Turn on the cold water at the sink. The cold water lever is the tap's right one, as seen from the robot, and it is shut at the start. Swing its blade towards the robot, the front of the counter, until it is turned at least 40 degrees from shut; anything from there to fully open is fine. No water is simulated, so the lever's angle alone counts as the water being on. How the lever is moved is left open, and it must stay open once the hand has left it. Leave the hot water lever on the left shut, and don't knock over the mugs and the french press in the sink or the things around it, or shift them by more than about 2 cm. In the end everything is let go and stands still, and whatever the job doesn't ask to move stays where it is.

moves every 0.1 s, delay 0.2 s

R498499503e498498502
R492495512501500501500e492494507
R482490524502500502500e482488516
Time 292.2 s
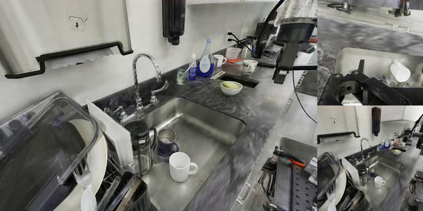C533 R588556360488597478446475420088e672465285

R471486536503500503500e471483525
R462485545504500503500e462481532
R454485554505500503500e455482537
R447487559506499503500e448486541
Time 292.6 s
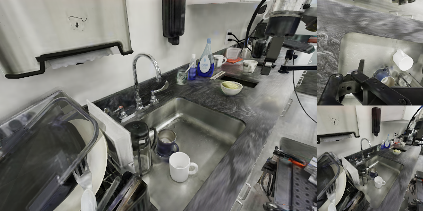C533 R582552368485597481446476419088e667461290

R441491564507498504500e443490544
R436496565508498504500e439497545
R432502564509498504500e437504545
R428507560509497503500e436512544
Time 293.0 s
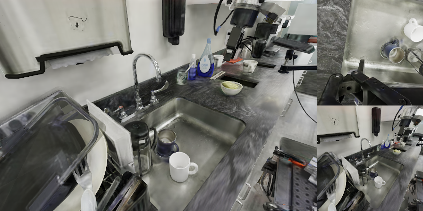C533 R561547392480598490448481416088e647455306

R428513556508496504500e438519542
R431518551508496504500e441525539
R435521544508495503500e445528532
R441524535507496503500e453530527
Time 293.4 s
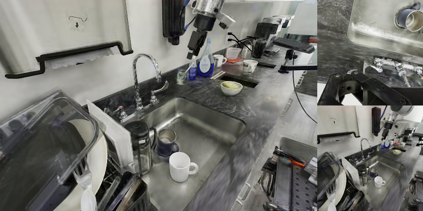C533 R529551420474597504453491412088e619461325

R450523529505496503500e461530523
R459520521505496503500e470526517
R469514513503497502500e478520512
R482508507e488512506
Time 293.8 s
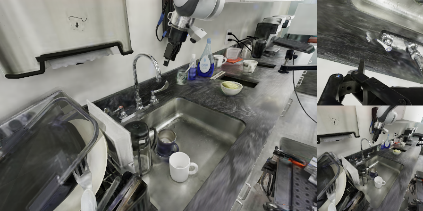C533 R506561434470595512459498409088e601472336

R494502503e496504503
hold
hold
hold
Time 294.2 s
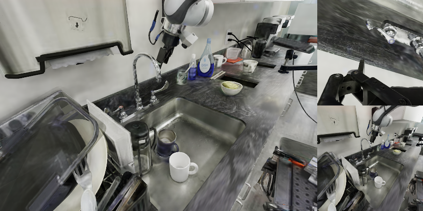C533 R500564436469594513461500408088e595477339

hold
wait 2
R498511506501498500460
R496523513502496500460
R494531520502496500460
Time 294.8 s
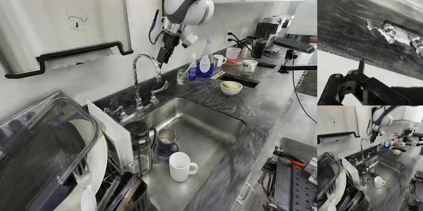C533 R500564436469594513461500408088e595477339

R493530520502496500460
R492526518502494499460
R491528518502492499460
R493519512502495500460
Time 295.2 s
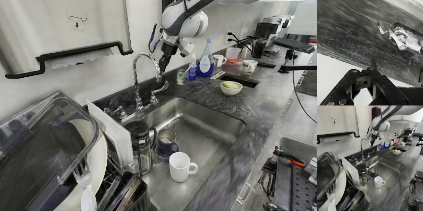C533 R498576443469594513468503405050e591485344

R497518510502496500465
R501518509503493499475
R506523508501495499485
R510521507501499500495
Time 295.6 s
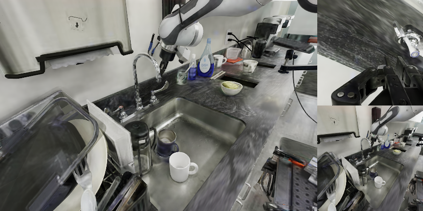C533 R496584447469594513475505403015e589491349

R514508496
R517502489
R517500482
R514500478
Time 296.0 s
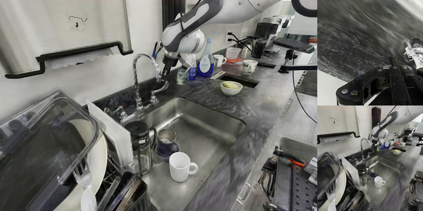C533 R500592449469594513479507402000e589493351

R510502473
R508501473
R504500475
R501500479
